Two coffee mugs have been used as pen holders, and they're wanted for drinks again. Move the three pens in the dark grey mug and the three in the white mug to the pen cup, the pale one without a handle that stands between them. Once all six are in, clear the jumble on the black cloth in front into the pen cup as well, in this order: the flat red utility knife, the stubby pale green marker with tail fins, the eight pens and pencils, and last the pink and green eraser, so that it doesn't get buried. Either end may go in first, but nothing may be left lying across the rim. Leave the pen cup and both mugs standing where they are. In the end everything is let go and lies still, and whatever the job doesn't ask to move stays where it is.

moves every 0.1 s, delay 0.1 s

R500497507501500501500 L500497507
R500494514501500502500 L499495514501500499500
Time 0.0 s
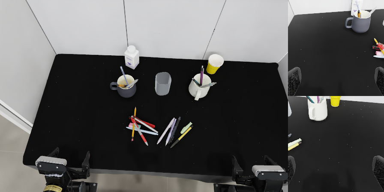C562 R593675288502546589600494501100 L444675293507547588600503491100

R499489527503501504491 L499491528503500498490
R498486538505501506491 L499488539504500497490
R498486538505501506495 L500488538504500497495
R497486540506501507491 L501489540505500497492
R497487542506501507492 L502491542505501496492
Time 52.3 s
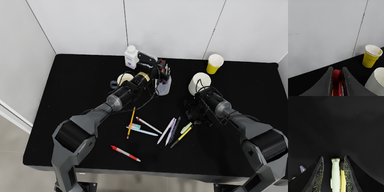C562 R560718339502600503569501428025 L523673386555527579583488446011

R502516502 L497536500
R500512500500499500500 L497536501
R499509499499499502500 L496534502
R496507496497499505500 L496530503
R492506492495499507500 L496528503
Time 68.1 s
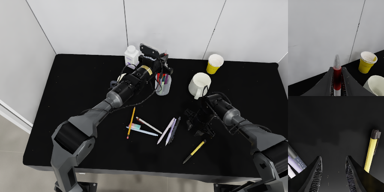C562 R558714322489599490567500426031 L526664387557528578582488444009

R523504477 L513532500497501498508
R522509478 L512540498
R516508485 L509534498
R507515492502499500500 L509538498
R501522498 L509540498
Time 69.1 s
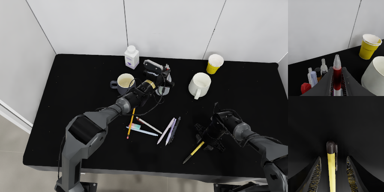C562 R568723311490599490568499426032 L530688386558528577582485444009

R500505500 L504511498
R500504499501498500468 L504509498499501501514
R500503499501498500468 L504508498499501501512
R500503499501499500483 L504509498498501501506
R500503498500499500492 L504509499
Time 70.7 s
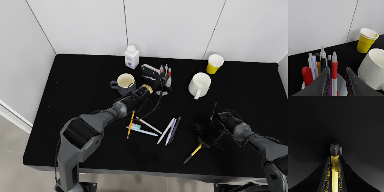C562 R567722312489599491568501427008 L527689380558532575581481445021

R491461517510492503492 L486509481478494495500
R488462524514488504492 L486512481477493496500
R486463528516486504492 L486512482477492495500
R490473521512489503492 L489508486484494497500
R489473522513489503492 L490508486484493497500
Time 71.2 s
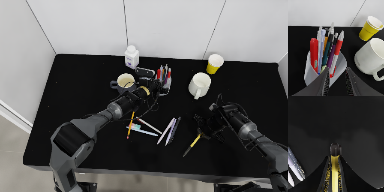C562 R563709320484599503576515436008 L522692373553550568584463461021

R488470526516488503492 L489508485482492497500
R489473522514490502492 L491506487486493497500
R488470525515489502492 L491505487486493497500
R486467529518488503492 L491504487485492497500
R488472525515490502492 L492503489487494498500
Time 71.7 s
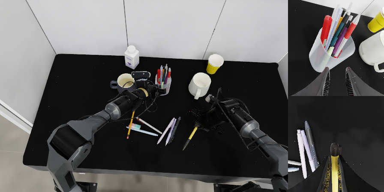C562 R559702327480597515583525451008 L519696368548562561586455478021

R487470527517490502492 L492503488485492497500
R486467529519489502492 L491503487484492497500
R489471525516491502492 L492501489486493497500
R487469527517491502492 L490503488485492497500
R486466529519490501492 L489504488484490497500
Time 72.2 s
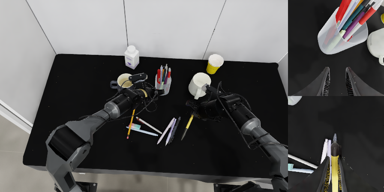C562 R555693337474592530588535468008 L516700363544574551587451496021

R487470525516492501492 L490502490487491497500
R487470527517491500492 L490502489486490497500
R486468529519490500492 L489503488484489498500
R488473525516492500492 L491501490487491498500
R487470527518492499492 L490503489486490499500
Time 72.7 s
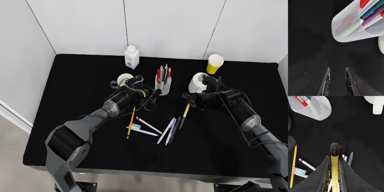C562 R550684347469584544590541486008 L513702358539582541586451517021

R485467529519491499492 L489506488485489499500
R487470525517492499492 L491505490487490499500
R487468527518492499492 L490507488486489500500
R485466529520492499492 L490509487484487501500
R487470524517494499492 L491509489486489501500
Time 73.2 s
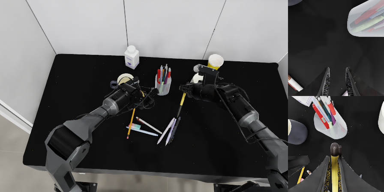C562 R545676356465575556592540504008 L509704354534589532582456536021

R486468526519493498492 L490510488485488502500
R484466530521493498492 L488511486484487503500
R488472524518494498492 L490509489487490502500
R487476526519494498492 L489510487486489503500
R484479529522494497492 L488511486485487504500
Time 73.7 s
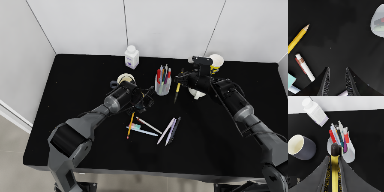C562 R540668366461563567592535520008 L506707349527594520576467556021

R482481534525494496492 L488511484483484504505
R482482533524495496492 L488511484483484505505
R486483526520497497492 L489509487486487504500
R488484521517497498492 L491508488488490504500
R489483518515497499492 L491507490490491503500
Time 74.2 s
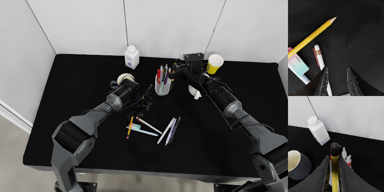C562 R535668378460548578592521534008 L503710345519598507566482573025

R490483516514497500492 L493506491491492503500
R491484513512498500492 L494505492493493502500
R492484511511498500492 L494504493493494502500
R494484508509498500492 L495503494494496502500
R493484508509499501492 L495503494494496502500
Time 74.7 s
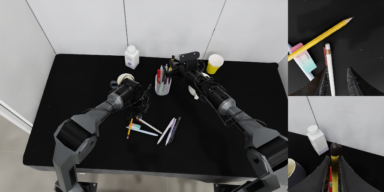C562 R532668383459540582591514539009 L501712342515599501560490580025

R493483509509499501492 L495504493494495502500
R493483509509499501492 L495504493494495502500
R494484507508499502492 L496503495495496501500
R496484504506500502492 L496502496496498501500
R497484502505500502492 L497502497497498500500
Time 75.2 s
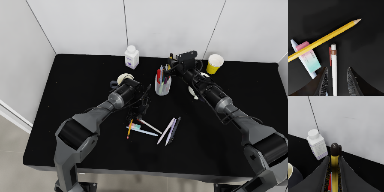C562 R531668386458535583590510542009 L500713341513599497556495583025

R497485501504500502492 L497501497
R498485502504500502492 L498501497
R498485502504501503492 L498501497
R498488501503501502492 L499501497
R499492500 L499501498
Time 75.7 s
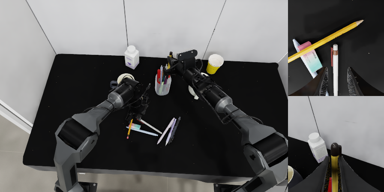C562 R530665386457533584590510542009 L500713341513599496555496584025

R500495500
R500497500
hold
hold
hold
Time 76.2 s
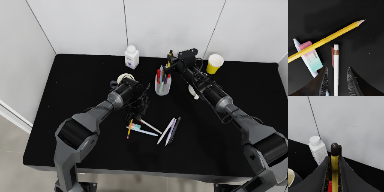C562 R530664387457532585590510542009 L500713340513599495555497584025

hold
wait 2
R500506499499500501505 L501506499
R500511499 L502512498
R501523499499501502508 L503520498
R501533498498501502500 L504525499
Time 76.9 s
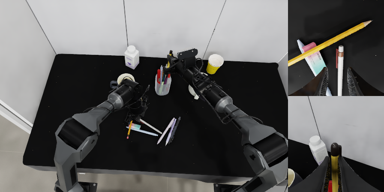C562 R530665387456531584590511542009 L499715339512599493555499584025

R503540497 L505523501
R504545498 L506520502
R504544498 L506513503
R504542499 L505510503
R503536500 L504507501
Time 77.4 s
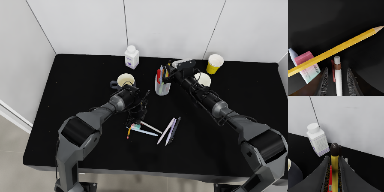C562 R530679385456532584590514542009 L499723339512599494553499585025

R503532501 L505503502
R503526501 L505503502501502499475
R504522501 L505502502501502499475
R504516501 L505502503502502499489
R504512501 L505502503502502499493
